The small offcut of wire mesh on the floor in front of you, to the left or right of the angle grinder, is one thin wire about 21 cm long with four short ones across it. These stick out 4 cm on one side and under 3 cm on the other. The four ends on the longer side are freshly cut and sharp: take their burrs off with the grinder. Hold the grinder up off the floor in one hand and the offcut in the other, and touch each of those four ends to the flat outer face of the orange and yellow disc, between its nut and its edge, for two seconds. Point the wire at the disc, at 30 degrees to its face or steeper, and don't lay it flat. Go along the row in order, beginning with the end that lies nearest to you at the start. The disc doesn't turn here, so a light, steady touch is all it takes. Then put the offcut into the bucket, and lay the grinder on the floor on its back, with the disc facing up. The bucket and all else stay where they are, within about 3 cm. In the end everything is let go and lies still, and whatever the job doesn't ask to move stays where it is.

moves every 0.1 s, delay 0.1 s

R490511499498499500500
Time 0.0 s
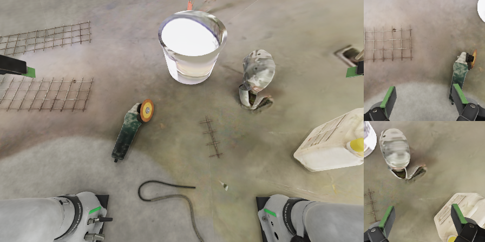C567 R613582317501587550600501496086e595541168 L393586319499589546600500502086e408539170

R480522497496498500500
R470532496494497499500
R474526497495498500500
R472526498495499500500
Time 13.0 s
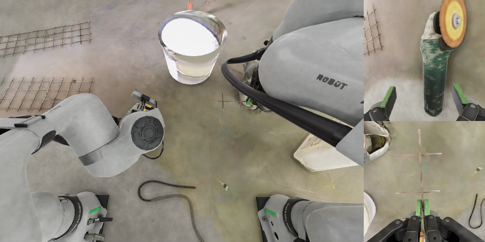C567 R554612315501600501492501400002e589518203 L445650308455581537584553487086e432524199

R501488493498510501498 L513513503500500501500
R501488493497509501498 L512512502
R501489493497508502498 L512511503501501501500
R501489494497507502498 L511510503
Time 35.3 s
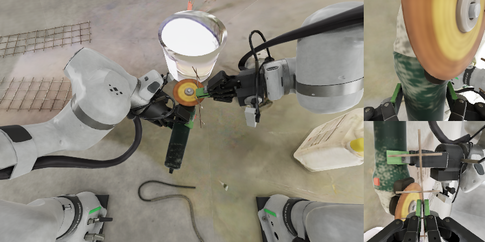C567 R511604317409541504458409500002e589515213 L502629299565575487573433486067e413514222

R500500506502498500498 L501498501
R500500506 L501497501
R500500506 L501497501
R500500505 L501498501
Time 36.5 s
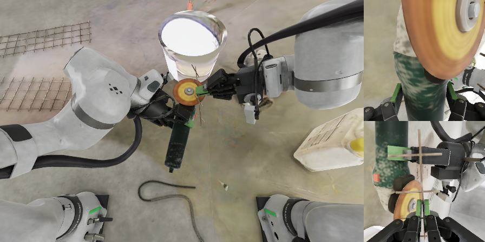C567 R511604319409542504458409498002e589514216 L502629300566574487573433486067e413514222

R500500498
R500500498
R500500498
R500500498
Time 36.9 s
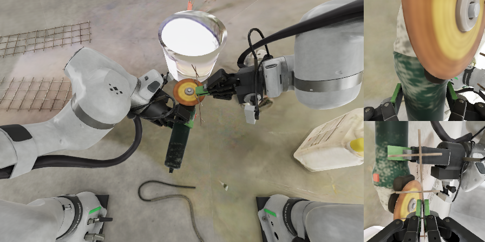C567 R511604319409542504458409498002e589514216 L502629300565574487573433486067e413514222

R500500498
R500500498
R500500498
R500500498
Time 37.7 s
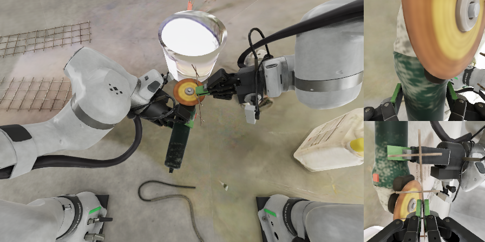C567 R511604319409541503459409498002e589514216 L502629300565574487573433486067e413514222

R500501498
R500501498
R500501498
R500501498
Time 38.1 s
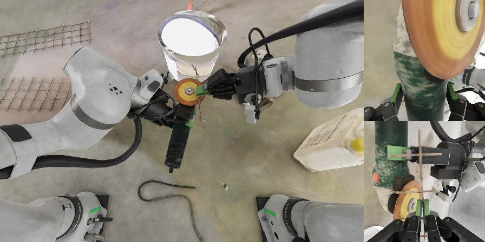C567 R511604319409541503459409498002e589514216 L502629300566574487573433486067e413514222

R500502498
R500502498
R500502498
R500502498
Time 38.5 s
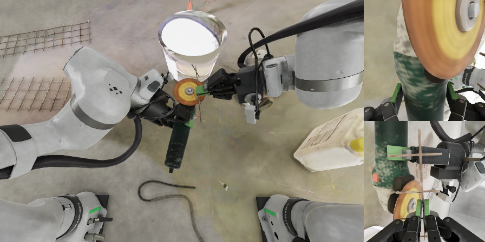C567 R511603318409541503459409498002e589515215 L503629300566574487573433486067e413514222

R500502498
R500502498
R500494503
R500485508
R500485519
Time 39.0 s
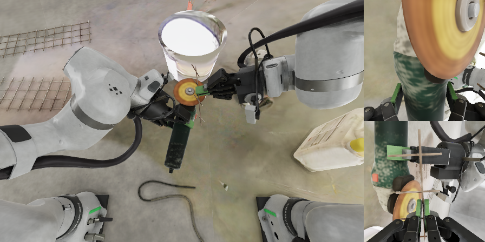C567 R511603318409541503459409497002e589514216 L503628299566574487573433485067e413514222

R499486528 L499502501
R498489533 L498504502
R497493534 L497507503
R498493531 L498507501
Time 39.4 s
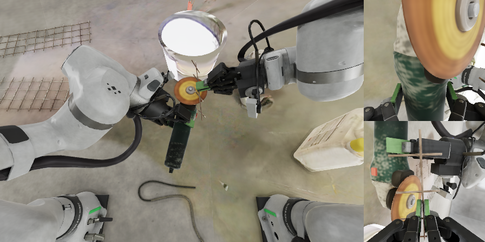C567 R511601322409542502458409497002e589514219 L503627300566574488573433485067e413514220

R499496531 L500507498
R499498529 L501507496
R499500525 L501507498
R498502521 L499506501
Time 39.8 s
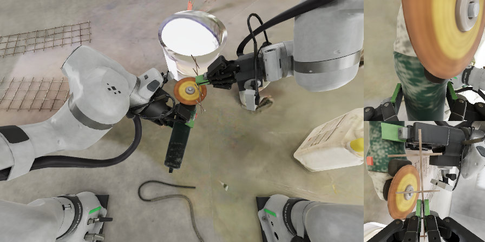C567 R511602327409541502459409499003e589513225 L503628299566574487573433484067e413514221

R498502518 L499504503
R498501515 L499502504
R499501512503501499498 L499500505
R499501511503501499498 L499499505
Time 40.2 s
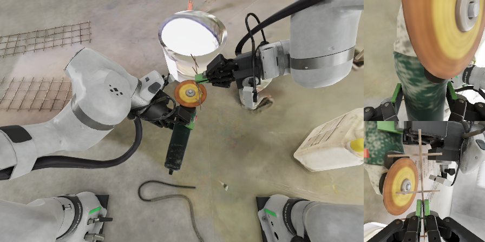C567 R511603329409541501459409499002e589513228 L503629298565574486573433485067e413514222

R499501510503501499498 L499499505
R499501510503501499498 L500498504
R499501510502502499498 L500498503
R499501510502502499498 L501499502
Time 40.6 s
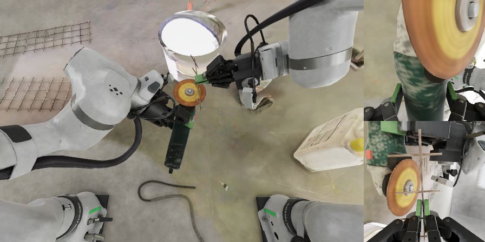C567 R511604329409541501459409499002e589513229 L502629299565575487573433486067e413514222

R499500510502502499498
R499499510503502499498
R499499510503502499498
R499499510503502499498
R498499509
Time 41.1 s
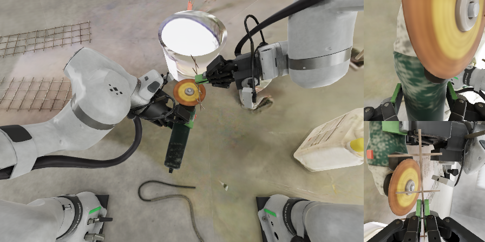C567 R511604330409541502459409499002e589513229 L502629300565575487573433486067e413514222

R498499506
R497500504
R497500501
R497500500
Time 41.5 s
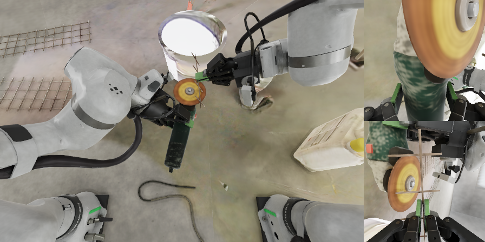C567 R511604332409542503458409497002e589513230 L502629300566574488573433486067e413514222

R497500500
R498499499
R498500499
R499500498
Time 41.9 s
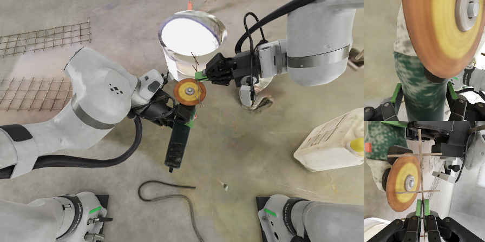C567 R511604332409542504458409497002e589513230 L502629300566574488573433485067e413514223

R499500498
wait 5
R501501499
R501502499
R501503499
R501503499
R501503499
R501503499
R501503499
R501503499
R501502499
R501502500
hold
hold
hold
hold
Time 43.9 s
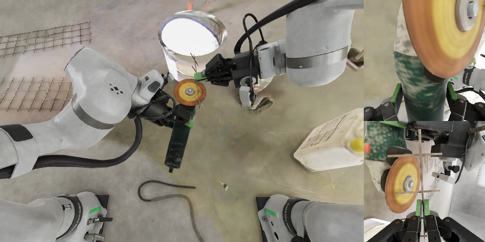C567 R510604332409541504459409498002e589513230 L503629300566574487573433486067e413514223

hold
hold
hold
hold
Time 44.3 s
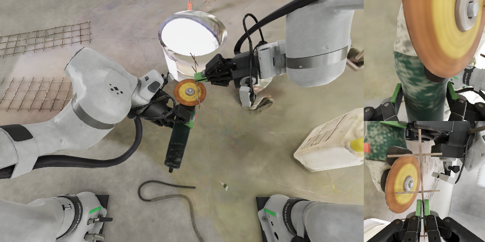C567 R510604332409541504458409498003e589513230 L503629300566574487573433486067e413514223

hold
hold
hold
hold
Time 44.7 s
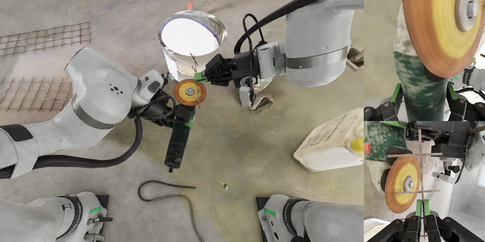C567 R510604332409541504458409498003e589513230 L503629300566574487573433486067e413514223

hold
hold
hold
hold
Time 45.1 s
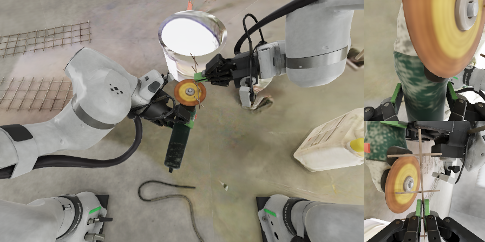C567 R510604332409541504459409498003e589513230 L503629300566574487573433486067e413514223

hold
hold
hold
hold
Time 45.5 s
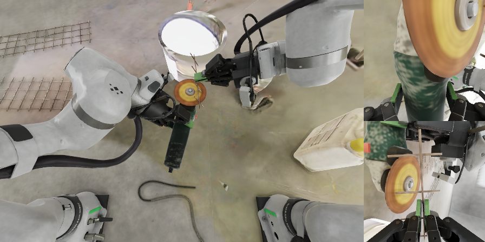C567 R510604332409541504459409498003e589513230 L503629300566574487573433486067e413514223

hold
hold
hold
hold
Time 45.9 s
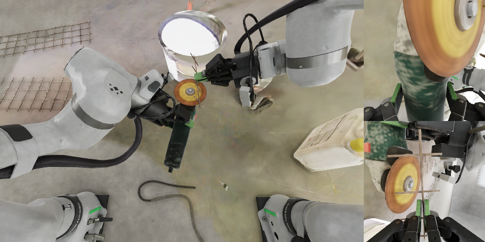C567 R511604332409541504459409498003e589513230 L503629300566574487573433486067e413514222

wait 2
R500492504
R500484509
R499485521
R500486529
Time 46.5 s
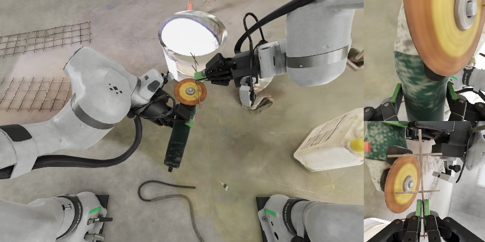C567 R510603333409541504459409497003e589513231 L503628300566574488573433485067e413514222

R500490533 L498504498
R501494533 L497507499
R502497533 L497508497
R504498532 L499508494
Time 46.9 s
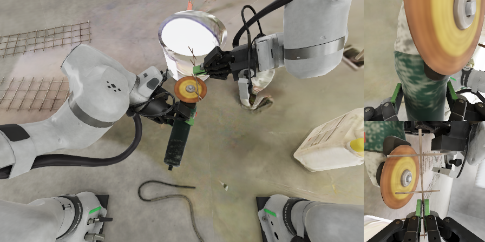C567 R509603338409541503459409496003e589514236 L502627302567574489573433486067e413514221

R506498531 L501508491499503501490
R507498531 L502508489499503501490
R508497528 L503508488499504501490
R509496526 L504508487499504501490
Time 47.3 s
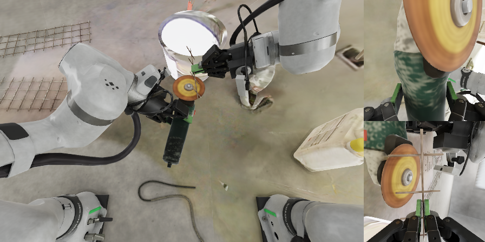C567 R508604340408540501460408497003e590514240 L501627303567574490573433488067e413514221

R510497525 L504508486500505501490
R510497524 L505508486500505501490
R510497523 L505508486500505501490
R510498523 L505508486500505501490
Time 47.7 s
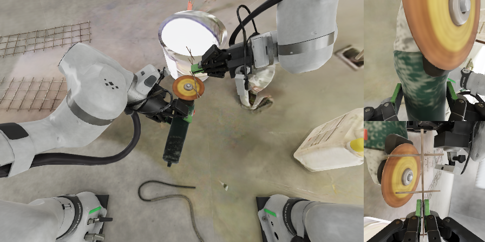C567 R508605341408540501460408498003e590514241 L501627303567574490573433488067e413514221

R510499523501502498497 L505508486500505501490
R510499523501502498497 L505507486500505501490
R510500522501502498497 L505507486500505501490
R510499522502502498497 L505507486500505501490
R510498522502502498497 L505507486500505501490
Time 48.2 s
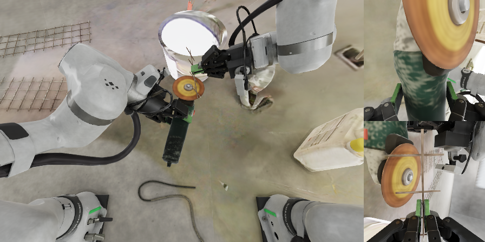C567 R508605341408540501460408499003e590514242 L501627303567574490573433489067e413514222

R509498522502502498497 L506506486500505501490
R509497522502502498497 L506506486500505501490
R509497522502502498497 L506506486500505501490
R509497522502502498497 L506506486500505501490
R510497522502502498497 L506506486500505501490
R510497522502502498497 L506506486500505501490
R510497522502502498497 L506506486500505501490
R510497522502502498497 L506506486500505501490
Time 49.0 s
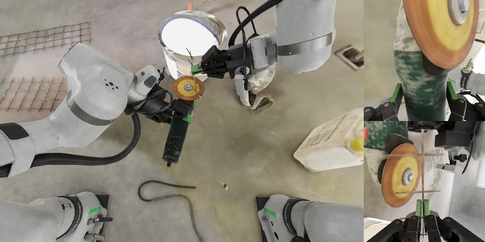C567 R508606341408540501460408499003e590514242 L501627303567574490573433489067e413514222

R510497522502502498497 L506506486500505501490
R510497522502502498497 L506506486500505501490
R510497522502502498497 L506506486500505501490
R510497522502502498497 L506506486500505501490
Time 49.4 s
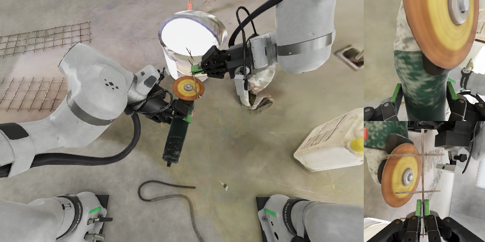C567 R508606341408540501460408499003e590514242 L501627303567574490573433489067e413514222

R510497522502502498497 L506506486500505501490
R510497522502502498497 L506506486500506501490
R510496522502502498497 L506506486500506501490
R510496522502502498497 L506506486500506501490
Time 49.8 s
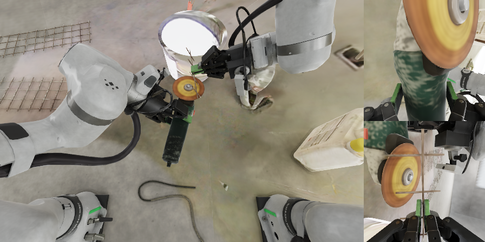C567 R508606341408540501460408499003e590514242 L501627303567574490573433489067e413514222

R510496522502502498497 L506506486500506501490
R510496522502502498497 L506506486500506501490
R510496522502502498497 L506506486500506501490
R510496522502502498497 L506506486500506501490
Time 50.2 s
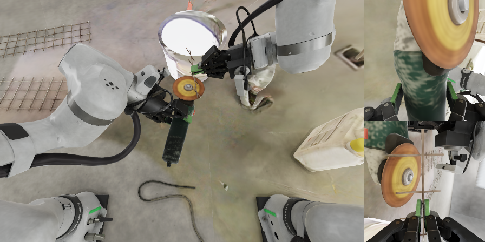C567 R508606341408540501460408499003e590514242 L501627303567574490573433489067e413514222

R510496522502502498497 L506506486500506501490
R510496522502502498497 L506506486500506501490
R510496522502502498497 L506506486500506501490
R510496522502502498497 L506506486500506501490
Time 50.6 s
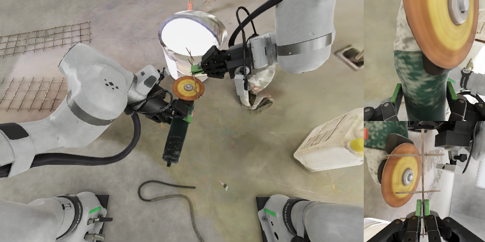C567 R508606341408540501460408499003e590514243 L501627303567574490573433489067e413514222

R510496522502502498497 L506506486500506501490
R510496522502502498497 L506506486500506501490
R510496522502502498497 L506506486500506501490
R510496521502502498497 L506506486500506501490
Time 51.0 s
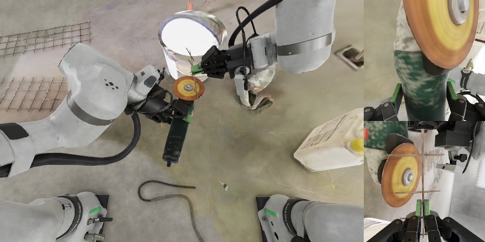C567 R508606341408540501460408499003e590514242 L501627303567574490573433489067e413514222

R510496521502502498497 L506506486500506501490
R510496512502502498497 L506506486500506501490
R510495502502502498497 L506506486500506501490
R510494493502502498497 L506506486500506501490
R509493484502502498497 L505506487500505501490
R508485484502502498497 L505506488500505501490
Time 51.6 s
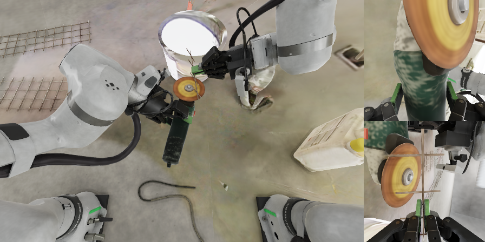C567 R509606339409541501459409499003e590514240 L502627302566574489573433488067e413514221

R506478487502502499497 L503505492500504501490
R503471493 L500504496
R501465498 L498504499
R501470509 L497505501
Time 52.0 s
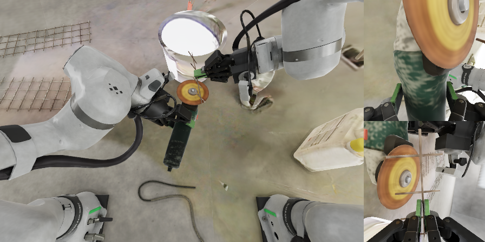C567 R510605336409542502458409497003e589513236 L504627299566574487573433485067e413514221

R502478516 L495504505
R503485520 L494504507
R503489518 L494504508
R503492518 L495504507
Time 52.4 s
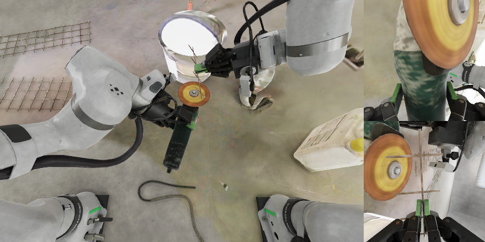C567 R510601339409541504458409496003e590513235 L504628298565574486573433484067e413514221

R503493518 L497503505
R503493518 L498502503
R504493517 L499501502
R504494517
